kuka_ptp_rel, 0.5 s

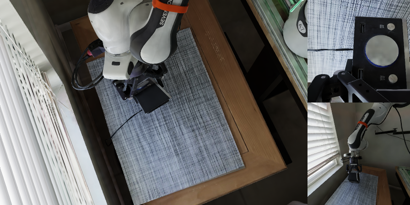R joints -62 39 45 -131 -5 145 -114, 460 -37 116, -12 46 -88, -99 -16 6, 75. Camera 590 267 1369, -10 -21 -97, -91 41 1

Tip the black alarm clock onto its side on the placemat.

PTP_REL {A1 -2.87, A2 14.97, A3 -0.82, A4 12.23, A5 2.00, A6 -13.81, A7 -9.15}
GRIP(34.3)
